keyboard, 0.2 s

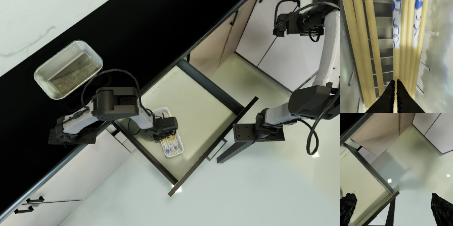R 404 581 527, -3 90 44, 100 2 2, 94. L -29 1061 298, 29 95 12, 89 -31 33, 6. Camera 894, -1 93 36, 100 1 0

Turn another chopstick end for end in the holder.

L> r24 x2
